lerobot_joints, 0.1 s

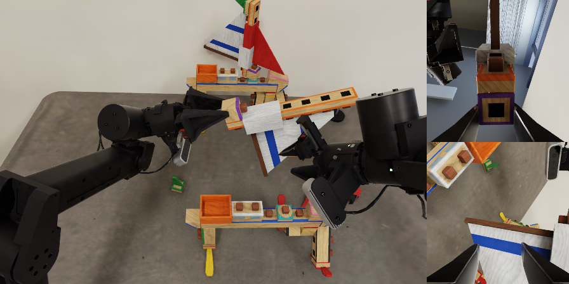R joints 24 75 90 -59 -16 -114, 305 -126 315, 49 53 -69, 39 58 72, 39. L joints -20 115 80 80 66 130, 386 -6 363, -3 -96 29, 99 -7 -13, 31. Camera 6 11 716, 65 0 -76, 2 -100 1
{"right_j1.pos": 23.8, "right_j2.pos": 74.8, "right_j3.pos": 89.5, "right_j4.pos": -58.8, "right_j5.pos": -16.1, "right_j6.pos": -113.7, "right_grip.pos": 44, "left_j1.pos": -20.3, "left_j2.pos": 114.5, "left_j3.pos": 80.1, "left_j4.pos": 80.4, "left_j5.pos": 65.8, "left_j6.pos": 130.5, "left_grip.pos": 35}

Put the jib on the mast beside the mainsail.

{"right_j1.pos": 18.8, "right_j2.pos": 76.6, "right_j3.pos": 91.5, "right_j4.pos": -68.3, "right_j5.pos": -19.1, "right_j6.pos": -111.8, "right_grip.pos": 43, "left_j1.pos": -20.3, "left_j2.pos": 114.5, "left_j3.pos": 80.1, "left_j4.pos": 80.4, "left_j5.pos": 65.8, "left_j6.pos": 130.5, "left_grip.pos": 0}
